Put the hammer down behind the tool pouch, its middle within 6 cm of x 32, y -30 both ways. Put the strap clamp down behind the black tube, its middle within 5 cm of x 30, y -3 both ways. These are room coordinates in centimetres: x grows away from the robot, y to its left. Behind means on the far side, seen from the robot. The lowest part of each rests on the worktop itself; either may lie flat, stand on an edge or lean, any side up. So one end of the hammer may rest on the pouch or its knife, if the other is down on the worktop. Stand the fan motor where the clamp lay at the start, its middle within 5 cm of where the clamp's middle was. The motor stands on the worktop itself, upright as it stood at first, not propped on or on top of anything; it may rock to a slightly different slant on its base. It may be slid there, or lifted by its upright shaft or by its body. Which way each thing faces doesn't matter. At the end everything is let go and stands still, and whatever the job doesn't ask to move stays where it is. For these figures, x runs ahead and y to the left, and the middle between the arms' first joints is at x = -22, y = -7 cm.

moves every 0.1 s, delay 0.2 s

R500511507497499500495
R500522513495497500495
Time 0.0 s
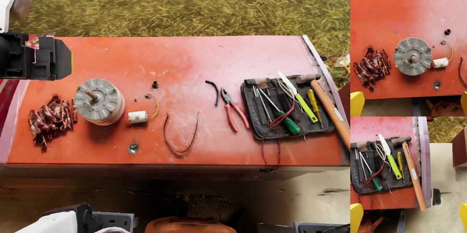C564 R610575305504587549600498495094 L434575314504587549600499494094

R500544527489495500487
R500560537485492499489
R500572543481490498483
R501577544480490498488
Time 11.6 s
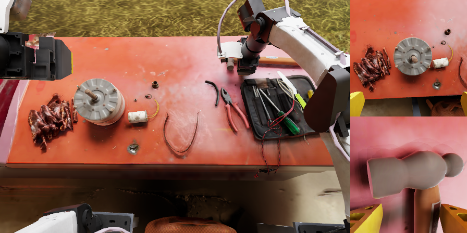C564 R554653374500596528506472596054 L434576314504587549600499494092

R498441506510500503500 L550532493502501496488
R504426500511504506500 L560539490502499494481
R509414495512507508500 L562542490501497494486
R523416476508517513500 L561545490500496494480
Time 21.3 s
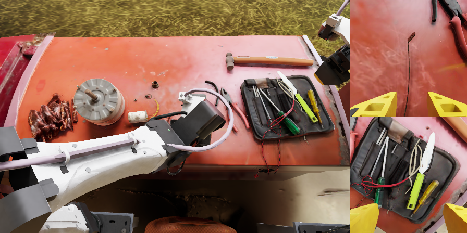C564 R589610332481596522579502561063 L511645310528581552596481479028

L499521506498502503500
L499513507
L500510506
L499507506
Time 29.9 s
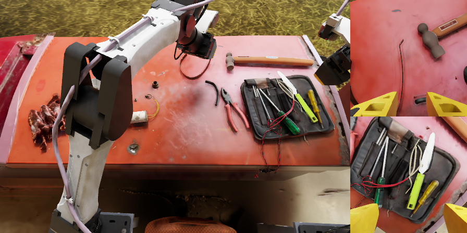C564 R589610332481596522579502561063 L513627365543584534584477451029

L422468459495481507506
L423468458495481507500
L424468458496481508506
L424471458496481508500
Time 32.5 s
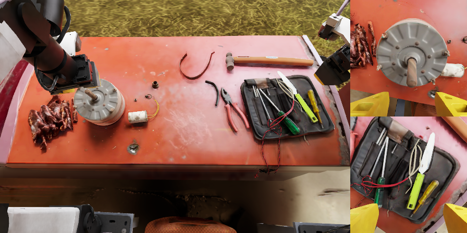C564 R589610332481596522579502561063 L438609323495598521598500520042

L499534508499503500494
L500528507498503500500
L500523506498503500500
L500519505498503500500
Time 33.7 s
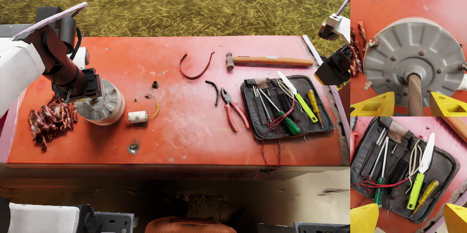C564 R589610332481596522579502561063 L437622325495598521598501520033

L501503502500501500467
L499501501500500500488
L499501501500500500488
L499501501500500500488
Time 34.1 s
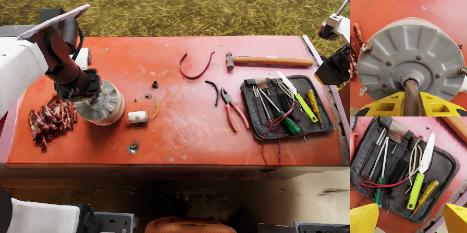C564 R589610332481596522579502561063 L437623326496598520598500518013

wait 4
L500492500
L501482499
L501471500
L502459501
L503449502504500501490
L503441508509500501490
L503443516513500501490
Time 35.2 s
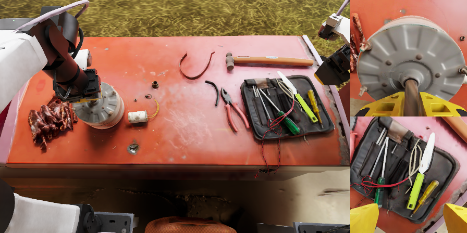C564 R589610332481596522579502561063 L437622321497600509598502518013

L503446523518500501490
L503448527520500501490
L503448526521500501490
L503449525520500501490
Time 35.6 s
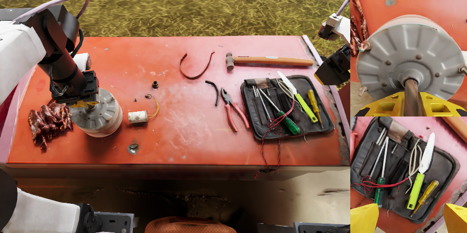C564 R589610332481596522579502561063 L437621319497600502598503518013

L503449524520500501490
L502451523519500501490
L501456518517500501490
L501463513514500501490
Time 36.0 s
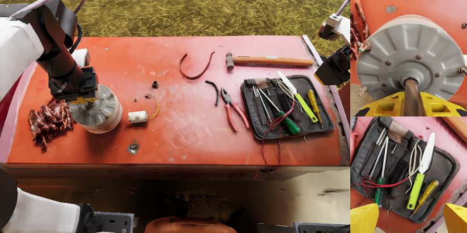C564 R589610332481596522579502561063 L437618322496600507598502518013

L501470508511500500490
L501479505508499500490
L501489503505499500490
L500497502
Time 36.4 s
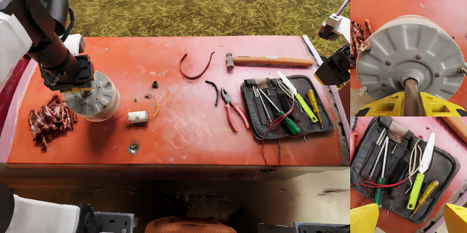C564 R589610332481596522579502561063 L437609324496598518598501518013

L500501502
L500501502
L500501502
L505500500501505500490
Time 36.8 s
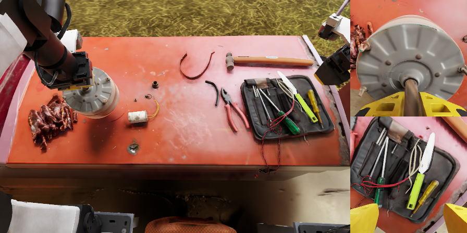C564 R589610332481596522579502561063 L438608324496598519598501519013

L511498498501510500490
L522496495501519500490
L531494491502526500490
L539493487502533499490
L542494484502536499490
L543498482500538499490
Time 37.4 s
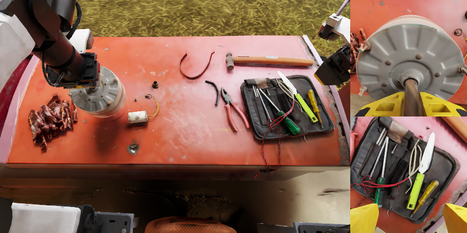C564 R589610332481596522579502561063 L445606324498597523600503499013

L543503480499538499490
L543508480498538499490
L543510479498538499490
L543513479498539499490
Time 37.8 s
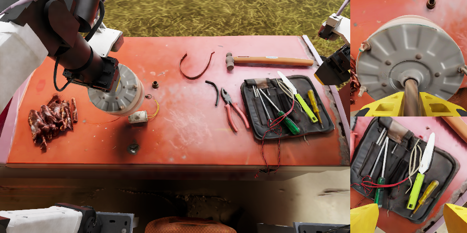C564 R589610332481596522579502561063 L459602320505597526593505463013

L543515478498539498490
L543516479498539498490
L544515480498539498490
L545515480497539497490
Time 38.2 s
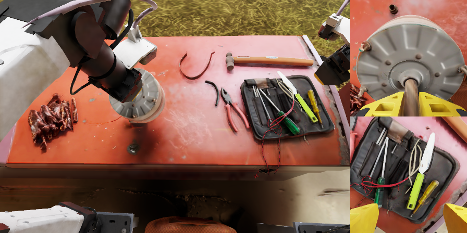C564 R589610332481596522579502561063 L473603315512596524570508429013

L547517480497540497490
L548518480496540497490
L549520481495540497490
L545525484494537498490
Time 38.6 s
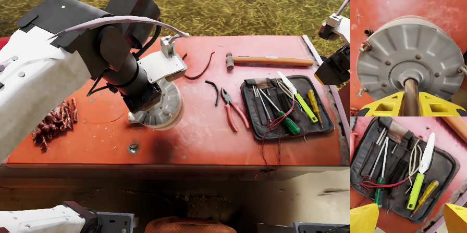C564 R589610332481596522579502561063 L483603311518596522543512411013

L541527487494535498490
L530535492494524496490
L521543495494515495490
L513548493492509496490
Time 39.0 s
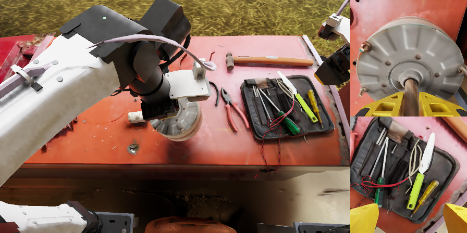C564 R589610332481596522579502561063 L494608309523596517511515402013

L505551487489507499490
L501549482487506500490
L503545484488505499490
L506540487489504498490
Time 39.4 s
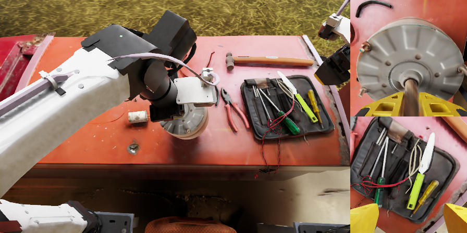C564 R589610332481596522579502561063 L495615309524596517508516402013

L507537489490504497490
L507532488490504497490
L505529486489504498490
L504526485489504498490
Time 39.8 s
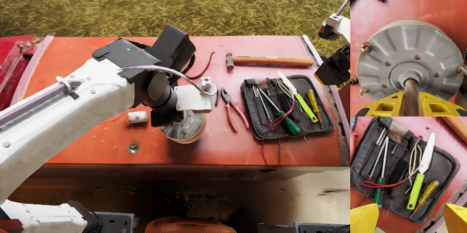C564 R589610332481596522579502561063 L495620310524595518508517402013

L504525485489504498490
L504525485489504498490
L504525485489504498490
L505522485489504498490
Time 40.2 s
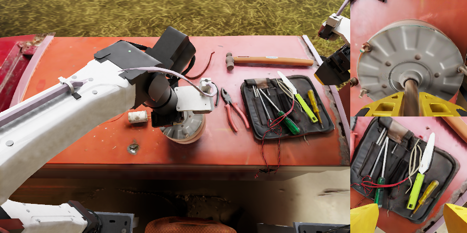C564 R589610332481596522579502561063 L495621310524596517508516402013

L505514487491503497490
L503513489492502498490
L501513490493502499490
L500512492494501500490
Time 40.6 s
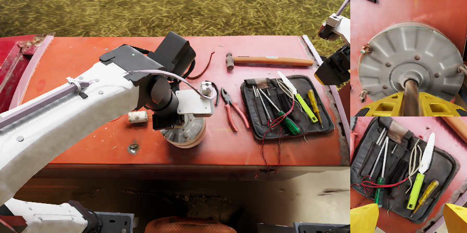C564 R589610332481596522579502561063 L496623308526596513506512401013

L498511494495501501490
L497510495496500502490
L496509496497500503490
L496510497497500503490
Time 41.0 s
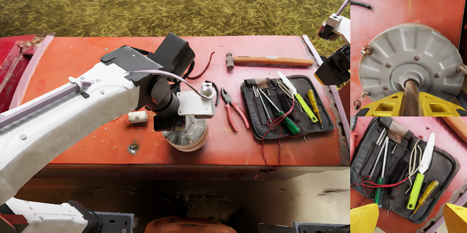C564 R589610332481596522579502561063 L497624307529595510505509401013

L496509497497500503490
L496509497497500503490
L496509497498499503490
L496509497498499503490
L496509497498499503530
L496509497498499503530
L495509497498499504521
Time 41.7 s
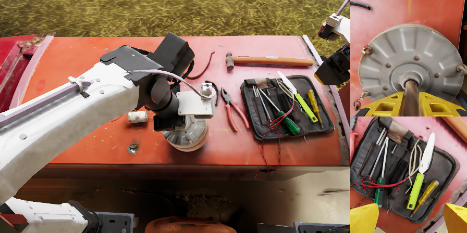C564 R589610332481596522579502561063 L498624307530595510504509400020

L493505499500499504500
L494502500501499504500
L495501501501499503500
L491485500501499503514
